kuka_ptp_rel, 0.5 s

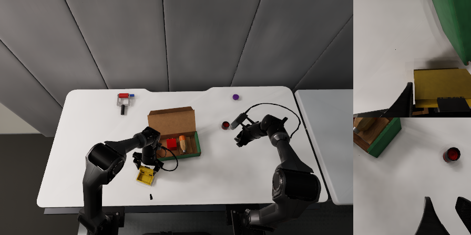R joints -10 96 -62 18 50 -66, 346 -288 151, 24 25 -94, 72 -69 0, 37. L joints -33 116 -68 -1 66 -12, 220 134 46, -38 16 -91, -37 -93 -1, 73. Camera -46 5 1025, 49 -1 -87, 0 -100 1

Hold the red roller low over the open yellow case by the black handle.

L: PTP_REL {A1 -0.07, A2 -0.61, A3 0.11, A4 0.12, A5 -0.16, A6 -0.35}
L: GRIP(79.4)
